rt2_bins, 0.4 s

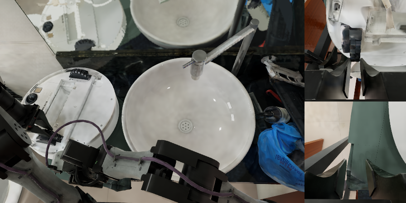R 122 264 63, -5 54 -84, 100 -3 -8, 39. L 239 400 166, -21 -21 -96, 96 -21 -16, 19. Camera -2 7 930, 41 8 -91, 3 -100 -7

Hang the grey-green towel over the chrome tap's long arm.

0 133 137 125 130 124 128 140 128 128 128 128 128 128 255
